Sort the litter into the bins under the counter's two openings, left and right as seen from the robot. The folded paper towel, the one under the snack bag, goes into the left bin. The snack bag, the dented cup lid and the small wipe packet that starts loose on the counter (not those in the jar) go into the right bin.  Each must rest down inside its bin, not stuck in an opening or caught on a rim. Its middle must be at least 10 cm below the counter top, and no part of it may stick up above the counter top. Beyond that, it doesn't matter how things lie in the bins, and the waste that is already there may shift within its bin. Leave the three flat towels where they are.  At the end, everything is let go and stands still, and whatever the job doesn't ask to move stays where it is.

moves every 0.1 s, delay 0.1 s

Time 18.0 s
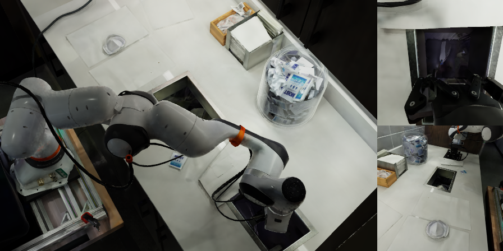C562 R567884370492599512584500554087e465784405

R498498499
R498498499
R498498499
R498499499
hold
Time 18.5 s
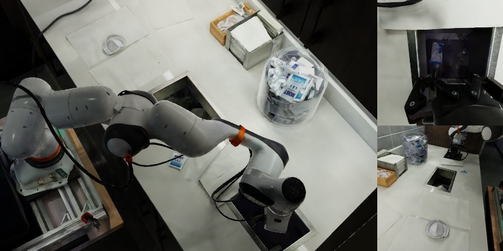C562 R567883370492599512584500554087e465783405

hold
hold
hold
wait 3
R501488499500496499500
R501476499500491498500
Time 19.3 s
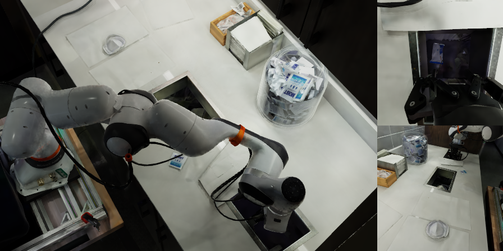C562 R566883370491599512584501554087e464782405

R501465499500484497500
R499459499500478497500
R496459501500474497500
R493462503500472497500
R490469508501471497468
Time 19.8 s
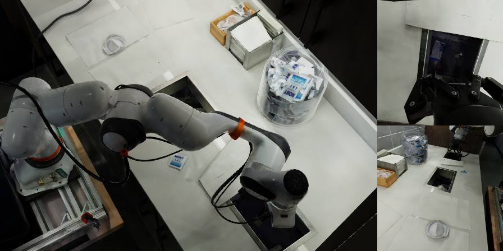C562 R568869369494599510568497573087e462775406

R487474512501471498468
R484480516501470498470
R483484519500470497481
R480490523500470496491
R479494525500471495500
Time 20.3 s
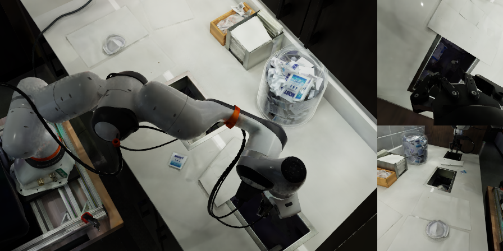C562 R563862374493599509541495591056e459765409

R476498528500471495500
R474499529499471495500
R473499529499470495500
R473499529499470494500
R474498528499470494500
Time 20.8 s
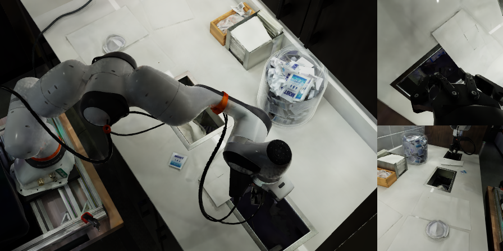C562 R555862384493600507506494600056e453753414

R474497527499471494500
R475496526499471494500
R476496526499471494500
R478496526498471494500
R479496526498471494500
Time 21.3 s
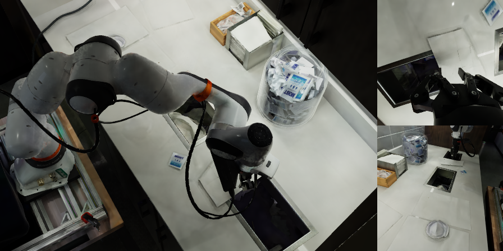C562 R544862396493600505470493595056e444742418

R480495526498471494500
R481495525498471494500
R489494516498479494500
R492494513499481494500
R495494511499483494500
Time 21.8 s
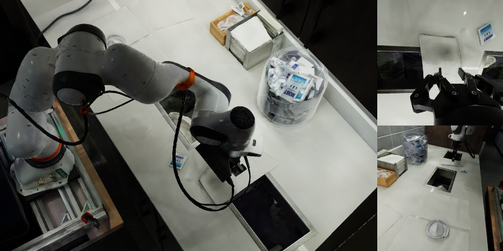C562 R534863406494600503441494580056e437736420

R497495510499484494500
R500495508498486495500
R503494507498488495500
R505494505498490495500
R507494505499491495500
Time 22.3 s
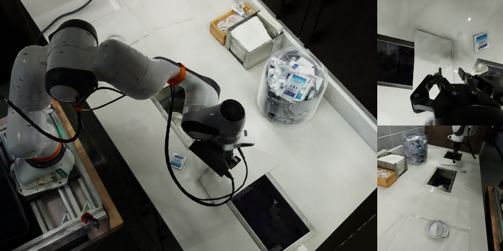C562 R528863412495600501427495568056e433732421

R508494504499491495500
R508494504499492495500
R508494504499492494500
R510494502499494495500
R512494500499496495500
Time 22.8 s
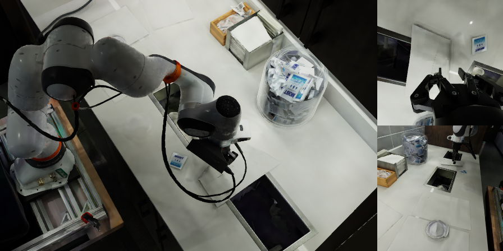C562 R526863414495600501421495562056e431731421

R514494498499498495500
R516494497499498495500
R516494497499499495500
R516494497499499495500
R513495498499499496500
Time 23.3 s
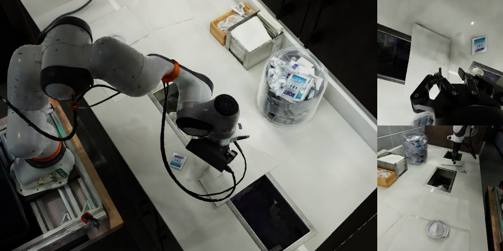C562 R526863414497600501420497560056e430731421

R510496498
R507498498
R504499498
R503500499
R502501500
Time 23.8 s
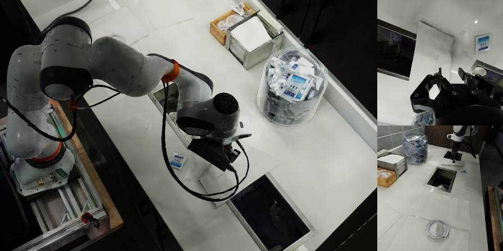C562 R529861414500600500419500559056e430731421

R501502500
R500502501
R500502500
R500502500
R500502500
R500502500
R500502500
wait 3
